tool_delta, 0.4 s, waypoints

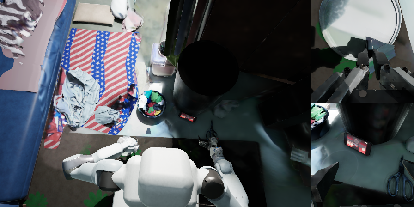R 389 1351 213, -16 59 79, 98 0 20, 101. L -187 1511 142, -11 99 7, 44 -1 90, 8. Camera 1570, 1 95 32, 100 -1 0

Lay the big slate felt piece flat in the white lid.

L542468534501501500492
